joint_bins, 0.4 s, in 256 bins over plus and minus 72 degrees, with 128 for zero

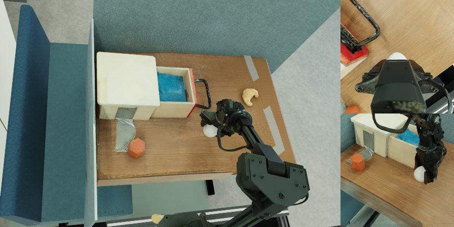R joints -14 9 31 -7 40 29, 294 -92 61, 11 -12 -99, -63 -77 2, 43. Camera -6 251 788, 41 -27 -87, -10 -96 25

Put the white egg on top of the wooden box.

150 129 95 127 166 136 164
